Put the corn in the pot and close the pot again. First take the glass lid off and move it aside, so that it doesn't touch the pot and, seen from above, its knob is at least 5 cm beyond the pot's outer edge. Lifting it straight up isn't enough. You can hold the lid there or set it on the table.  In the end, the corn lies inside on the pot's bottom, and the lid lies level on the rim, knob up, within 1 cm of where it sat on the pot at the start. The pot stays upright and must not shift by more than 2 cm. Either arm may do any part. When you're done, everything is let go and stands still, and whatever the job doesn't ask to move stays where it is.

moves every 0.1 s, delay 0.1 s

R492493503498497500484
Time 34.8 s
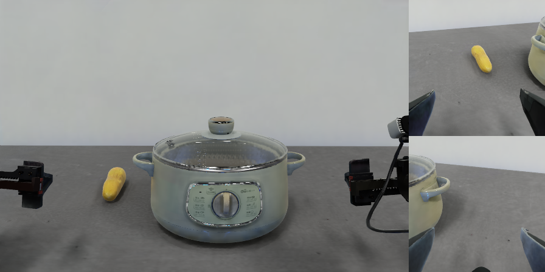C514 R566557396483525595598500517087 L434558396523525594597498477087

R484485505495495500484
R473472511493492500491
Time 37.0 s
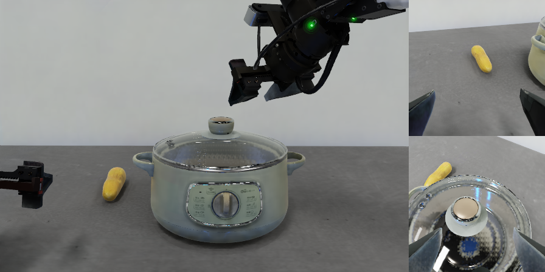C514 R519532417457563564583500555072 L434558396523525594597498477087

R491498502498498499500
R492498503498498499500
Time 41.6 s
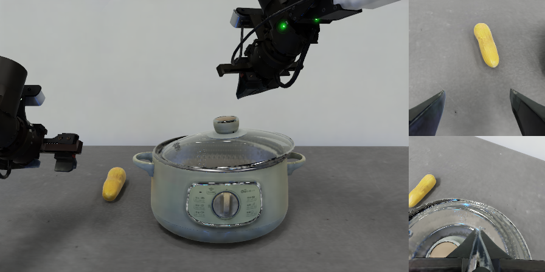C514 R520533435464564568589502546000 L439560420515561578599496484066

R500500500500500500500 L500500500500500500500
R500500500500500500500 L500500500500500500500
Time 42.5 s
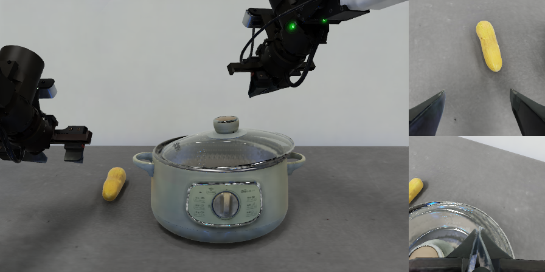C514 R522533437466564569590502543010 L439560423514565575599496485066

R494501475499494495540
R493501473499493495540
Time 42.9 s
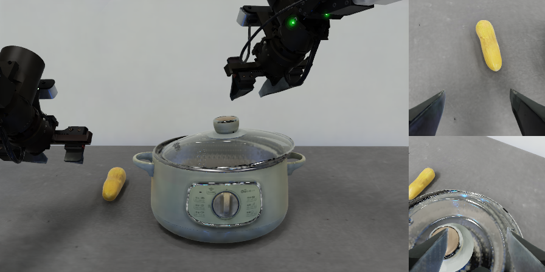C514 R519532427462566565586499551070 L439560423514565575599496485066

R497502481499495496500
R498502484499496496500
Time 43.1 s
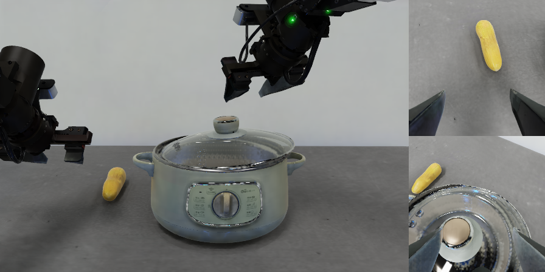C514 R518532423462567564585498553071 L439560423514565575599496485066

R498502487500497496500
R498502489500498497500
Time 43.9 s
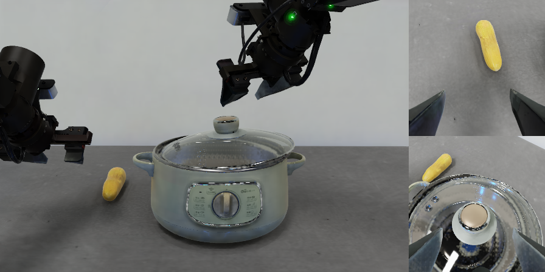C514 R516532418461568562582495557071 L439560423514565575599496485066

R501501499
hold
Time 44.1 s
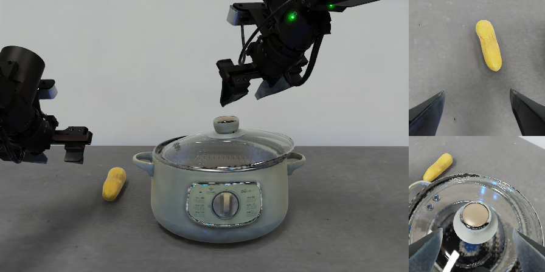C514 R516532418461568562582495557071 L439560423514565575599496485066

hold
hold
R498511503500499498492
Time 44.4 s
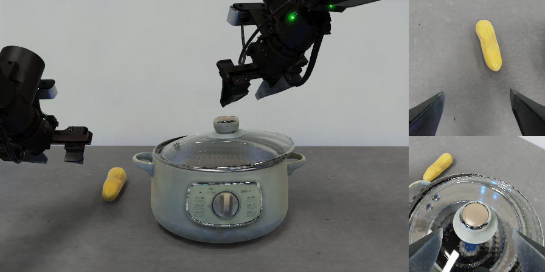C514 R516532418462568562582494557071 L439560423514565575599496485066

R496521507500499497492
R493523512500500498495
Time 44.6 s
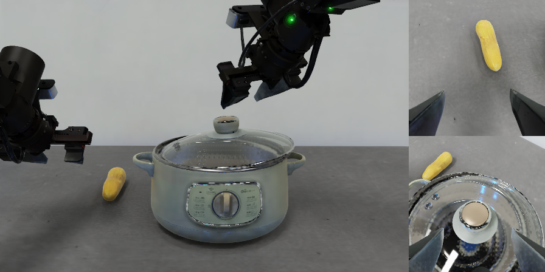C514 R516536418463570561581493558064 L439560423514565575599496485066

R492516515
R492510515
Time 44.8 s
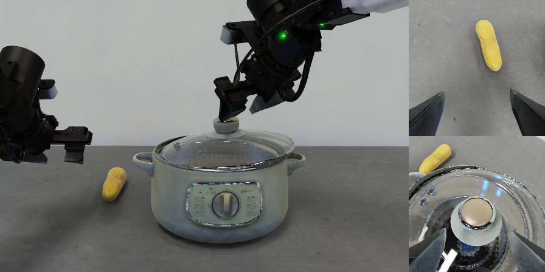C514 R514540421463570561581493558063 L439560423514565575599496485066

R494509512
R495507509
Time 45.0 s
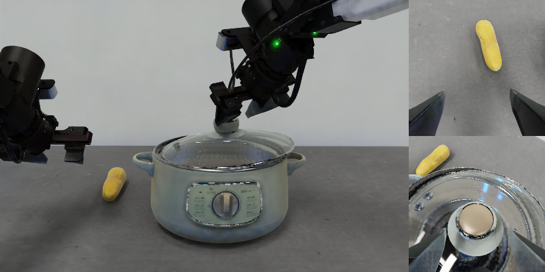C514 R513542423463570561582492557063 L439560423514565575599496485066

R496506507
R497506506
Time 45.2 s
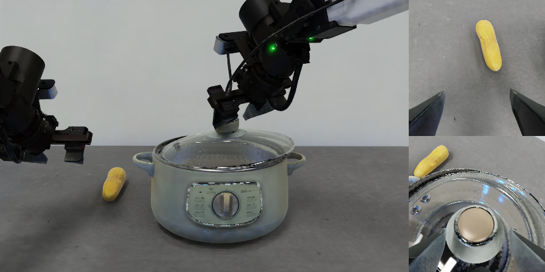C514 R512543424463570562582492557063 L439560423514565575599496485066

R497506506
R497506506
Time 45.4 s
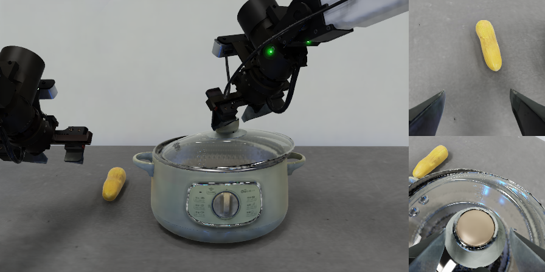C514 R512544425464570562582492557063 L439560423514565575599496485066

R497506506
R498503505
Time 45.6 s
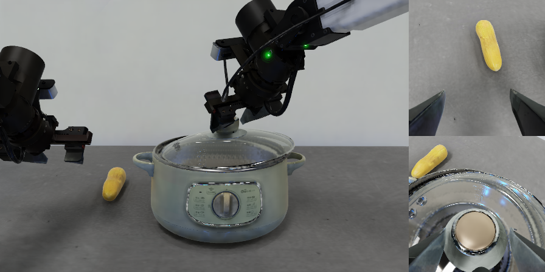C514 R511545426464570562582492557063 L439560423514565575599496485066

R499502503500500500460
R499500501500499500460
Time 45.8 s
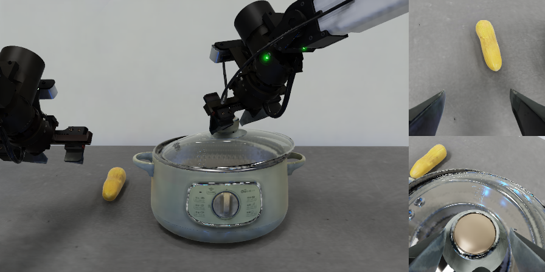C514 R511546426464570562582492557050 L439560423514565575599496485066

R500499501501500500460
R501499502501500500460
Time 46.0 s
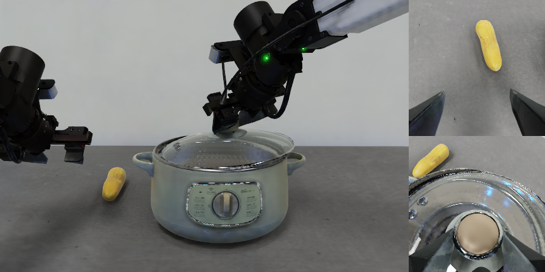C514 R511546426463570561581493558046 L439560423514565575599496485066

R501499502501501500460
R501499502501500500460
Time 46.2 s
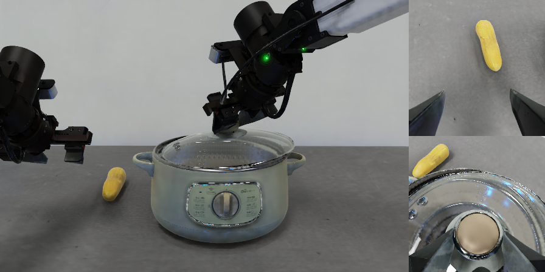C514 R511546426463570561581493558046 L439560423514565575599496485066

R501499502
R501499502
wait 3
R499492501 L503501510496499500500
R499486501 L505503519491498501500
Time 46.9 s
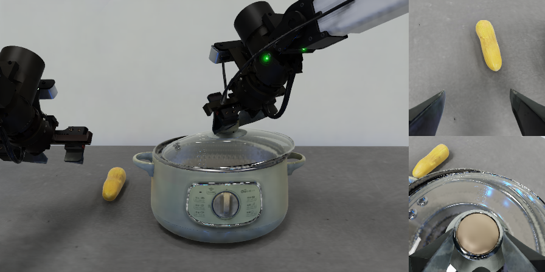C514 R511546426463570561581492558046 L440560424514566574599496485066

R501473503500502502490 L506504523489497501500
R503461507501504505490 L505506522488497501500
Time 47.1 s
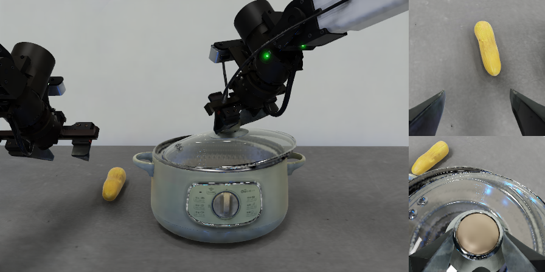C514 R512545426465573559581491558046 L441560429513571570599495487066

R510461516503507509490 L504506520488497501500
R517469521503509511490 L504506518489497500500
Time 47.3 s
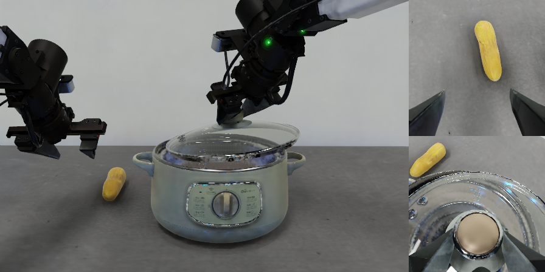C514 R513539428465571561583493556046 L442561434511576565599495489066

R523480521502510510490 L503506515490498500500
R524483520503510508490 L503506513491498501500
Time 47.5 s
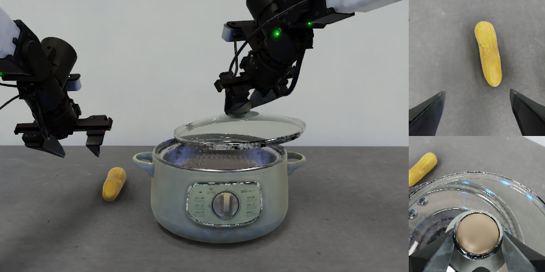C514 R520538432468571563587496550046 L443561437510579560599494491066

R523483518504509507490 L503505511492498501500
R522483518504508506490 L503505510492498500500
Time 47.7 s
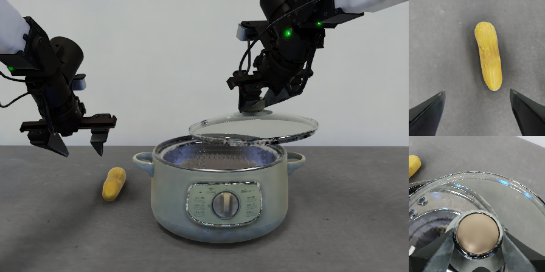C514 R525538435471570565590496544046 L444562440510582557599494492066

R523484517504508506490 L502505509493498500500
R523484516505508505490 L502505508494499500500
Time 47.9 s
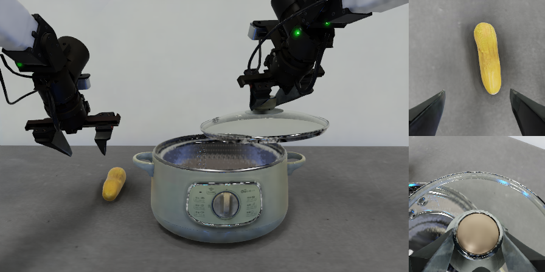C514 R531538438475570566592497539046 L445562442509584553600493493066

R523483515505508505490 L502505507494499501500
R523483515505508505490 L502505507494499501500
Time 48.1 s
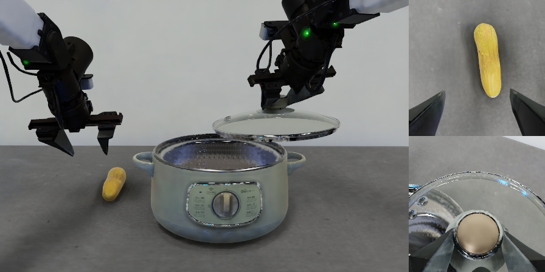C514 R537538440478570568594497534046 L445563444509586551600494494066

R524483514505508505490 L502505505495499500500
R523483513505508505490 L502505504495499500500
